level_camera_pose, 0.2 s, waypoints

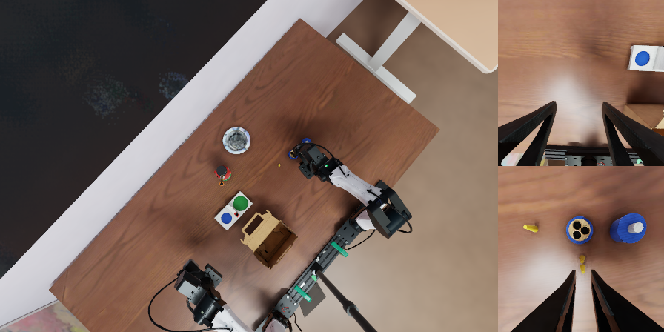R 224 1297 187, -18 96 23, 76 -1 66, 22. L -170 1162 -236, -19 97 16, 67 1 74, 61. Camera 1345, -1 99 13, 100 1 0
R556824297482596523576499566022 L458791191481597516567501574061

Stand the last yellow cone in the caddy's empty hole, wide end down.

R558828295482596522576500565022
